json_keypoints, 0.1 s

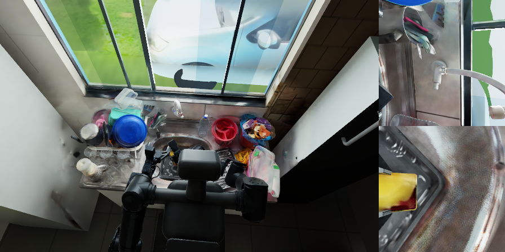R 392 142 48, 45 30 -84, 61 -79 4, 46. L 363 219 285, 96 -16 -24, -16 -99 1, 107. Camera -182 21 1385, 53 2 -85, 7 -100 1
{"right": {"points": [338.7, 105.6, 149.4, 372.1, 167.8, 46.9, 412.4, 115.3, 49.6]}, "left": {"points": [248.1, 238.2, 313.2, 352.7, 156.4, 285.8, 373.4, 281.3, 284.1]}}

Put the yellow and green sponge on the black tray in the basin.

{"right": {"points": [337.8, 109.1, 144.2, 375.8, 165.2, 42.1, 406.3, 125.6, 43.9]}}
